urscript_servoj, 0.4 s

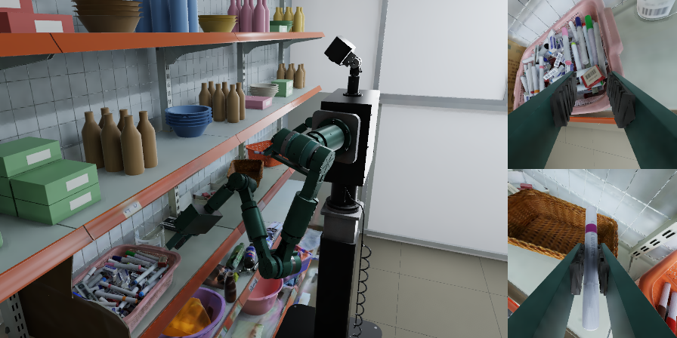R joints 89 -59 -60 -115 -130 -72 147, 463 -516 137, 76 30 -58, 51 -82 24, 15. L joints 75 79 -72 -125 23 110 -7, 407 508 132, 61 31 -72, -8 -89 -45, 32. Camera -225 1396 779, 35 -87 -34, -93 -37 0
servoj([1.5475, -1.0272, -1.0517, -1.9995, -2.2603, -1.2584, 2.5715]) # right
rq_move(208) # right
servoj([1.3135, 1.3780, -1.2592, -2.1769, 0.4022, 1.9245, -0.1138]) # left
rq_move(153) # left

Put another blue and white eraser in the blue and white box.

servoj([1.5455, -1.0534, -0.9757, -1.9831, -2.2668, -1.2898, 2.5660]) # right
rq_move(255) # right
servoj([1.3228, 1.3581, -1.3582, -2.1804, 0.3481, 1.9061, -0.0694]) # left
rq_move(154) # left
